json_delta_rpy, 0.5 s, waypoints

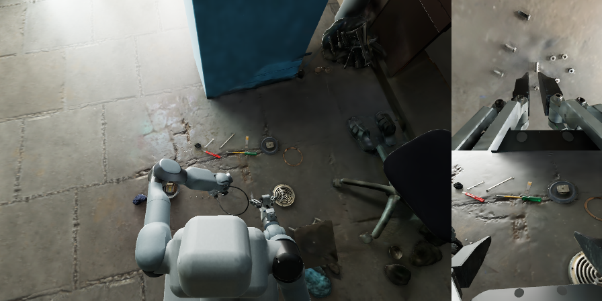R 296 -216 228, 80 11 -59, 14 -99 2, 101. L 326 0 27, 0 -1 -100, 88 47 -1, 12. Camera 77 -24 1554, 33 0 -94, 0 -100 0

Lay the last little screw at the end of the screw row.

{"left": {"position": {"x": 3.6, "y": 7.6, "z": -17.1}, "rotation": {"roll": 0.9, "pitch": -0.3, "yaw": -0.3}}}
